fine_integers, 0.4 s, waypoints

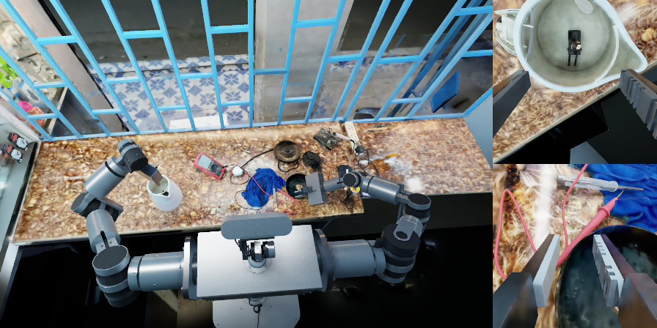R 374 -240 69, 12 65 -75, 99 1 17, 22. L 421 433 233, -1 0 -100, -59 -81 0, 59. Camera -110 17 1332, 47 -1 -88, -6 -100 -2
37416,-23960,6888,-17893,-19206,-8430,2203,42116,43303,23341,-29856,9721,160,5870

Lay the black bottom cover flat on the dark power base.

36629,-26916,5088,-18350,-19495,-7566,2151,42138,43327,23261,-29878,9571,90,5792
